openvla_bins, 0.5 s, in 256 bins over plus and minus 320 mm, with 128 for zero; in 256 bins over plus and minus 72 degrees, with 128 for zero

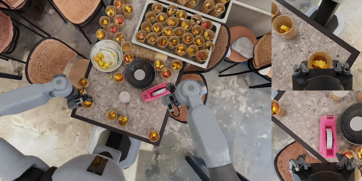R 196 28 852, -1 5 100, -39 -92 5, 88. L -309 87 975, 12 36 93, -94 35 -2, 69. Camera 1053, 0 -5 -100

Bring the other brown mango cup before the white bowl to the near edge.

128 128 128 128 128 128 255 126 130 131 127 128 128 254
